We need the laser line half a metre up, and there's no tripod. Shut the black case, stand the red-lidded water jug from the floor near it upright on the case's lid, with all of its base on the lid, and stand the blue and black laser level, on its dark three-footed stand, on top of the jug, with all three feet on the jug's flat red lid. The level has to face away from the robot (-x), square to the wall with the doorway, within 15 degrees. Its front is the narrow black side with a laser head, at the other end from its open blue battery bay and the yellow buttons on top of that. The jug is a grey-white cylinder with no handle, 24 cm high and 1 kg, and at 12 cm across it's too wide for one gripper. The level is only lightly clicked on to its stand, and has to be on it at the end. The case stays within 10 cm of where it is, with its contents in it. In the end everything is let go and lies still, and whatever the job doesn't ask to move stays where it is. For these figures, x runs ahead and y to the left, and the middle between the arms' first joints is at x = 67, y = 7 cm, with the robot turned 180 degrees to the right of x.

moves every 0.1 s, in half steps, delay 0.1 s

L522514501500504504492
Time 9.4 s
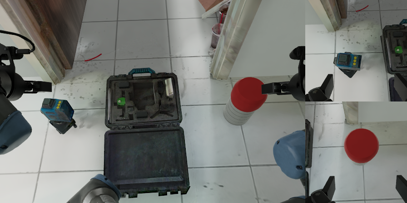C561 R592656344500589545600501499087 L407652349499587549600501500088

L544528504501508509492
L583554507501516518492
L605568508501520522500
L622578507502524524500
L621576508502522524500
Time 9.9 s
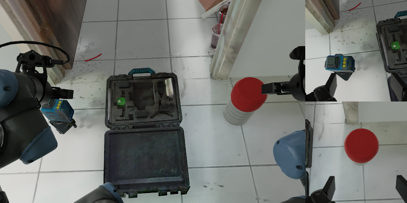C561 R592656344500589545600501499087 L422662351494586550599512490080

L619578509502522524500
L622580510501522525500
L622580510500524523500
L622578510500524523500
L619580502501524525500
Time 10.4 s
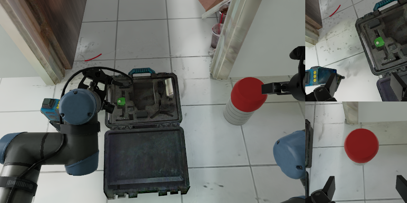C561 R592656344500589545600501499087 L450679353487584553591531473080

L621580497502524527500
L620578479503526529500
L617576466501528530500
L610572443502530531500
L603570430502530531500
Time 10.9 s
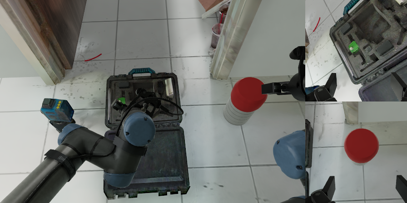C561 R592656344500589545600501499087 L477697349481580557575550456080

L591562410503530533500
L583556400502530531500
L570546385502530531500
L562542376502528531500
L552538370502528531500
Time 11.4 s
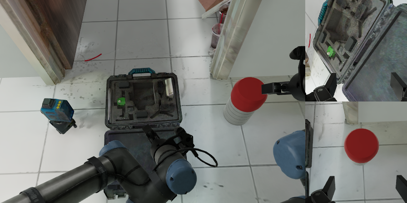C561 R592656344500589545600501499087 L496710327476573564548566443080

L551536369501528530500
L549534370502528527500
L549534370503526529500
L543558384502524527500
L540580398502524527500
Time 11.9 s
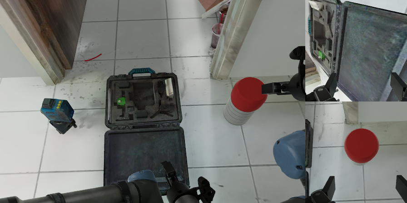C561 R592656344500589545600501499087 L507718297474566570519575436080

L524596437501518518500
L515594466503512512500
L503572494500504504500
L502552496
L500524500
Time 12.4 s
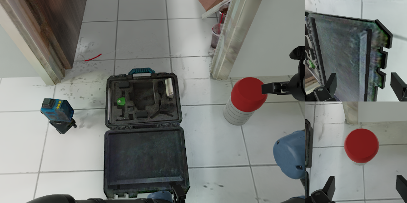C561 R592656344500589545600501499087 L511737286474563574503577436080

L499512498
hold
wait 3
L498520517513502502500
L498538536524502502500
L499548554532502502500
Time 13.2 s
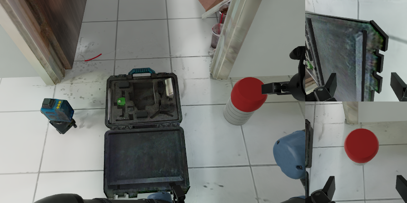C561 R592656344500589545600501499087 L511741288474560576502579439080

L498540557529500502500
L498526552521500500500
L497512543512500500500
L498502529
L499500519
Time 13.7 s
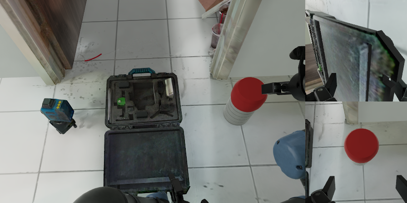C561 R592656344500589545600501499087 L511747299475546585502588453080

L500494507
L500486500
L499458494496498500500
L501434490493500500500
L503400494487500498500
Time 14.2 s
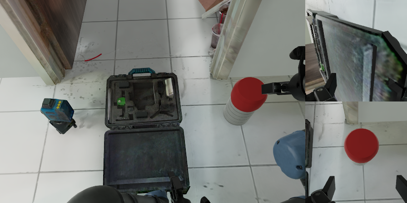C561 R592656344500589545600501499087 L510743299474547584501587452080

L504386500483500498500
L502370515477500497500
L502366527476500498500
L499368547466502494500
L500372560457504493500
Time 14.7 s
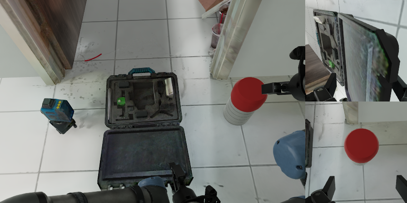C561 R592656344500589545600501499087 L511717301475560576502578438080

L498382580451508487500
L499386589450512485500
L484402604450512483500
L471410612449510481500
L459428624449508481500
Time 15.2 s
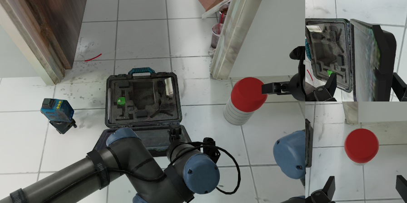C561 R592656344500589545600501499087 L509692320487587548503549413080

L457436629448506479500
L457456632451504480500
L456466635451502480500
L458486631455502487500
L459494628458502495500
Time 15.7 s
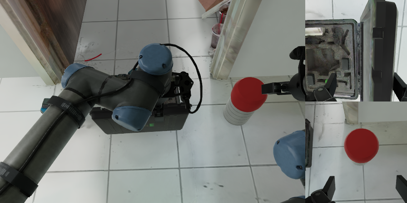C561 R592656344500589545600501499087 L500680349503599510504510401080

L452514612455500498500
L444524598451500499500
L448540593457498493500
L460544598468498489500
L472562607472496484500
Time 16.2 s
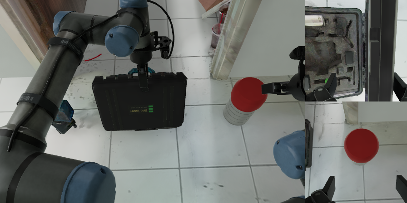C561 R592656344500589545600501499087 L488686375508596474504473404080

L480574612468494481500
L490594606464492482500
L494602596465492483500
L496610581468492484500
L496610569468492484500
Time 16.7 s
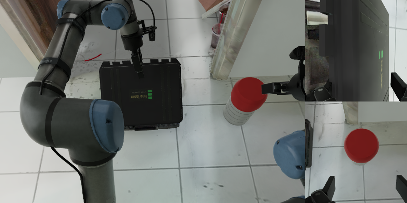C561 R592656344500589545600501499087 L486704396521586453504451413080

L497604550471492487500
L498596540474492487500
L498576524482494492500
L498562517487494494500
L499538510494498497500
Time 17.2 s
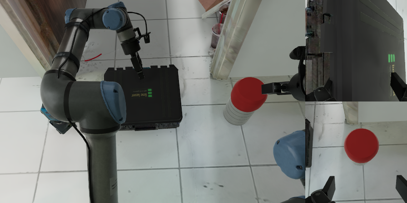C561 R592656344500589545600501499087 L485725406532572439503435424080

L499524510
L498510517
L498504524
L498502536
L496502541
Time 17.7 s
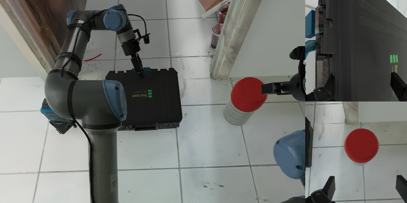C561 R592656344500589545600501499087 L486729410533571437503433426080

L497502530
L496502514
L497504499
hold
hold
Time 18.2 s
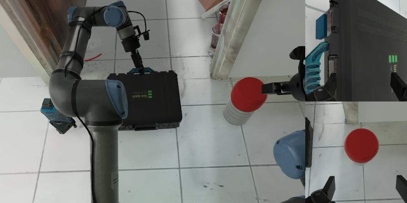C561 R592656344500589545600501499087 L485729414533570437503433426080

hold
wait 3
R510510508503494501500 L501478502504502495508
R520520514506488503500 L501454502507504489508
R538540529510478506500 L532428491515508478508
R548550534513470506500 L559418482520512470500
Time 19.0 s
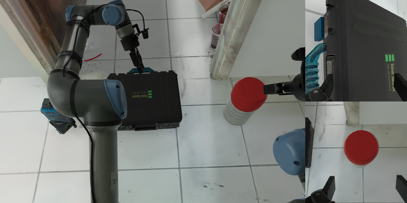C561 R594658346496588547600502504087 L485725414535571439498435424087

R556558541514466508500 L596434470521514469500
R555556539514466508500 L610454466520512470500
R554558540514466508500 L618470461519512473500
R551560540516466507500 L617470462519512473500
R548564534517466509500 L618476461519512473500
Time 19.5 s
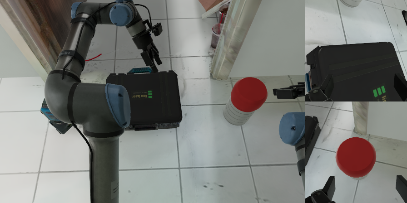C561 R606671355478581554595506530087 L507713408546570446477451416087

R544568532517464509500 L621480462518510471500
R538574526517464509500 L622488459518510471500
R532576523517462509500 L623492461519512473500
R522580515517464509500 L620502460517512474500
R516584511517462509500 L620506460517512474500
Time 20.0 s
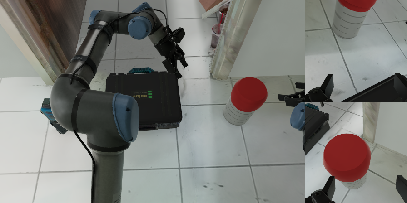C561 R615686362457572555582506556087 L534710399557567452461470413087

R507588505517464509500 L617512459515510475500
R503588501515464510500 L620514460516510477500
R493588492515466510500 L620514460516510477500
R488588488514468508500 L620516460515510475500
R486572487513474506500 L596518467511508480500
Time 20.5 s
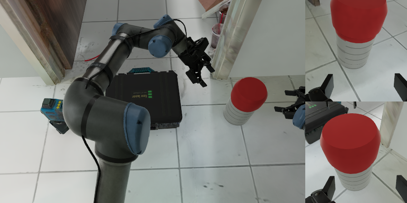C561 R616706362438562548563503578087 L561712391565561455450491414087

R489556490509480504500 L575516474509506483500
R494528494504490502500 L538510485505504493500
R498512497 L518506492
L502502496
hold
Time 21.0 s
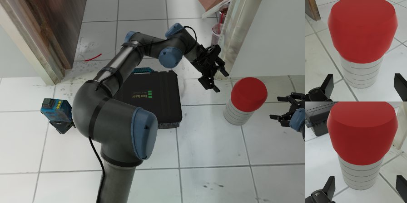C561 R614715361431558544554500584087 L573714387569558456446500416087

L501504497
L501504497
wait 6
R486510508 L513508490
R472518516 L524516481
R453536530 L543532470
R444546535 L553542467
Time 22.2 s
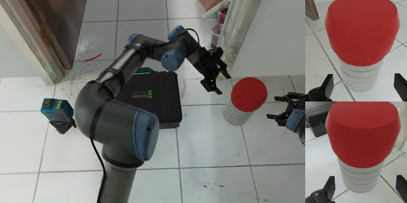C561 R611717363431558544554500584087 L576717385569558456446500416087

R447540533 L551536468
R458524527 L543522475
R475508517 L526506485
R483504510 L517502490
R493498504 L507496496
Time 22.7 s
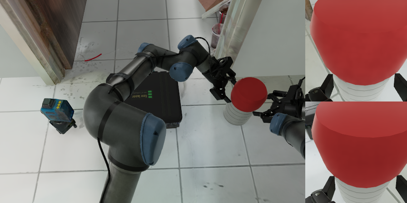C561 R602722369431558544554500584087 L585723379569558456446499416087

R497496502 L503492498
R498486501 L501482502
R499476503 L501472502
R499462503 L501454502
R499454503 L501448502
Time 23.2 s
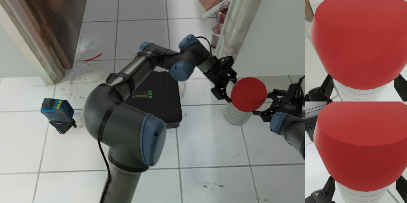C561 R601720369431558544554501584087 L585721378568558455446499416087

R499466503 L501458502
R499484503 L502476503
L501488502
L501488502
L501490502
L501490502
L501492502
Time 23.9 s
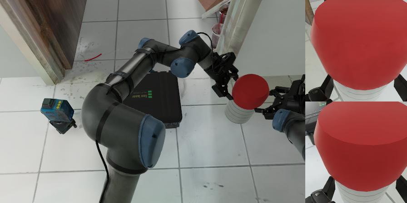C561 R601715369431558544554500584088 L585716378569558456446499416088

L501494502
L501496502
L501496502
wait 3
R491492501 L492490502
R485484502 L485482502
R465466504 L465464504
R453456502 L453454502
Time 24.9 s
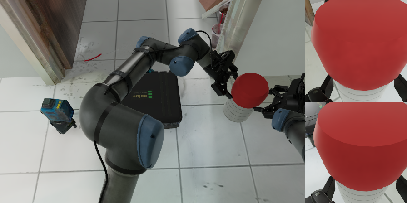C561 R599713369431558544554500584088 L584713379569558456446500416088

R431436505 L433436504
R421424504 L422426506
R409420507 L410422509
R406424506 L407426508
R398436508 L400436507
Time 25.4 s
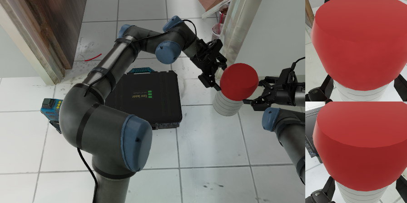C561 R583698371431558544554500584088 L568698380569558456446500416088

R396442508 L396442508
R387456508 L388456507
R384464508 L384464508
R380480508 L381480510
R378486509 L378488509
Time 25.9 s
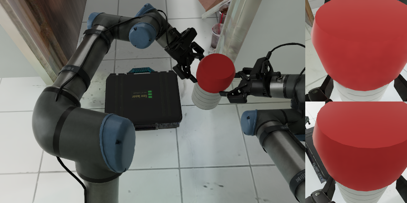C561 R556687373431558544554500584088 L540686382569558456446500416088

R376496510 L376498510
R376498510 L376500510
R376502510 L378502509
R375502508 L378500509
R376500510 L376500510
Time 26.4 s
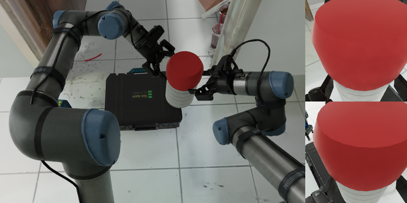C561 R530686375431558544554500584088 L515686385569558456446500416088

R376500510 L376502510
R374500511 L376502510
R376500510 L376502510
R382502511 L382504509
R386506511 L387508508
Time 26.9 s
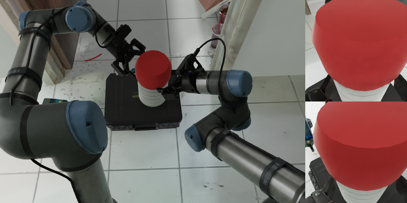C561 R502686377431558544554500584088 L487686387569558456446500416088

R410518509 L411522506
R430526506 L430532506
R465530504 L465534504
R483526503 L485530502
R500518500 L502524499
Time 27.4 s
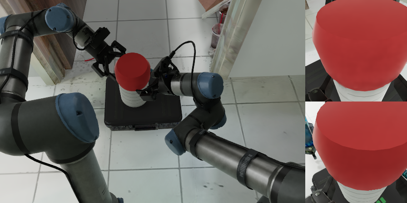C561 R486691379431558544554500584088 L470690388569558456446500416088

R500516500 L502520499
R500514500 L500518500
R500516500 L499518498
R503514498 L499516498
R503512498 L497514499
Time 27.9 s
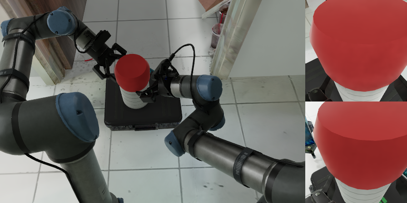C561 R486694379431557544554500584088 L470693388569558456446500416088

R504510500 L498512501
R503506501 L497510499
R503504501 L497506499
R503504501 L497506499
R503504501 L497504499
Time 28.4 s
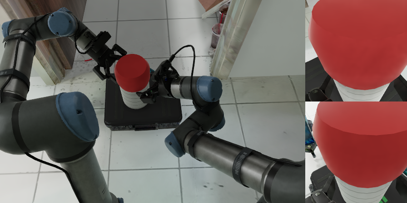C561 R486695379431557544554500584088 L470694389569558456446500416088

R503504501 L497506499
hold
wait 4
R508498493 L489498509
R516498488 L475496517
R532492479 L447490529502498503500
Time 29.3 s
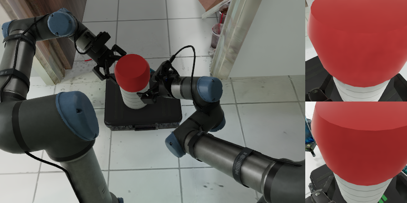C561 R487696378431558544554500584088 L469695389569557456446500416088

R540490474 L429484532502496508500
R551476472501496502500 L408470510511488526500
R557468474502494503500 L399460482515482542500
R561450481502488503500 L392454459521478555500
R560442484502486503500 L391454460521476555500
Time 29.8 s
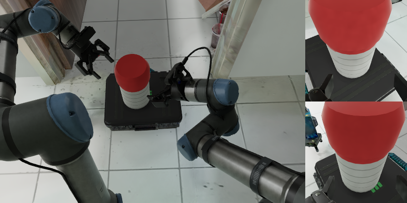C561 R497692373430557542552500586088 L451690391560572465453496412088

R558432489502484503500 L386464456521478552500
R558432489503484505500 L379472452520478551500
R559432491503484505500 L376488447518480547500
R559432491503484505500 L375498445516480544500
R546444492502486503500 L375508445516484539500
